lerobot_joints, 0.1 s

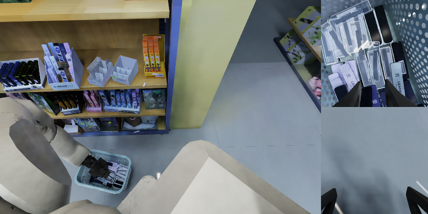R joints -15 -7 3 7 0 29 0, 473 -328 52, 77 -6 -63, 3 -99 13, 89. L joints 0 60 -88 -63 8 -19 1, 23 466 102, 6 -37 -93, -99 -15 0, 30. Torso joints -613. Base. Head 40 58. Camera 106 86 1156, 41 35 -84, 65 -76 0
{"right_j1.pos": -15.1, "right_j2.pos": -7.0, "right_j3.pos": 3.2, "right_j4.pos": 7.1, "right_j5.pos": 0.1, "right_j6.pos": 28.6, "right_j7.pos": 0.4, "right_grip.pos": 99, "left_j1.pos": -0.2, "left_j2.pos": 60.4, "left_j3.pos": -87.8, "left_j4.pos": -62.8, "left_j5.pos": 8.0, "left_j6.pos": -19.4, "left_j7.pos": 1.0, "left_grip.pos": 34, "t1.pos": -613.3, "forward.pos": 0.0, "left.pos": 0.0, "turn_left.pos": 0.0, "pan.pos": 40.3, "tilt.pos": 58.2}

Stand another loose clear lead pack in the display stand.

{"right_j1.pos": -15.1, "right_j2.pos": -7.0, "right_j3.pos": 3.2, "right_j4.pos": 7.1, "right_j5.pos": 0.1, "right_j6.pos": 28.6, "right_j7.pos": 0.4, "right_grip.pos": 99, "left_j1.pos": -0.2, "left_j2.pos": 59.5, "left_j3.pos": -87.8, "left_j4.pos": -61.2, "left_j5.pos": 8.0, "left_j6.pos": -19.9, "left_j7.pos": 1.1, "left_grip.pos": 35, "t1.pos": -613.3, "forward.pos": 0.0, "left.pos": 0.0, "turn_left.pos": 0.0, "pan.pos": 40.3, "tilt.pos": 58.2}
